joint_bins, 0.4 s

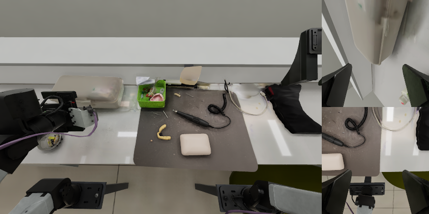R joints -12 85 109 -86 -5 -11, 276 -359 311, 48 -1 -88, 0 -100 1, 87. L joints 2 49 31 -22 1 90, 286 352 150, 77 1 -64, -63 -2 -77, 87. Camera 55 -5 558, 49 2 -87, 2 -100 -1

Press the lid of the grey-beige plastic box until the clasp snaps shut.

128 128 128 128 128 128 255 128 128 128 128 128 128 255
